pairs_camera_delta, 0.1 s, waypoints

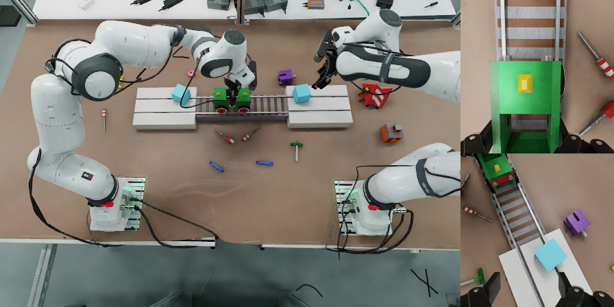R 340 -288 1062, -26 23 94, 41 -85 32, 73. L 10 -254 1207, -1 35 94, 0 94 -35, 71. Camera 1157, -2 -36 -93

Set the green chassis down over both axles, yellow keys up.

R: position x=+0 y=+0 z=+0 rotation rx=-0.2 ry=-0.1 rz=+0.1 grip=-1 | L: position x=+0 y=+2 z=+5 rotation rx=+0.0 ry=-0.1 rz=+0.0 grip=-40
